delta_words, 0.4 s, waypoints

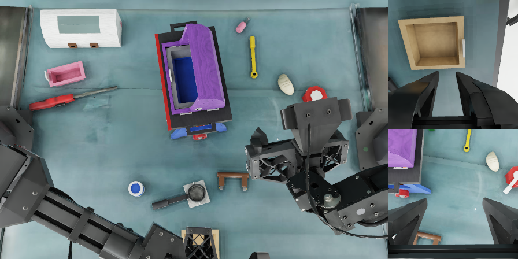R 151 574 154, -12 71 70, 99 0 17, 64. L 3 694 -83, -4 100 1, -4 1 -100, 19. Camera 783, 0 97 26, 100 0 0

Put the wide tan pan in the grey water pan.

R away 1 tipaway 0 open 1 L right 12 up 6 near 16 tipnear 1 ccw 2 tipright 2 open 1
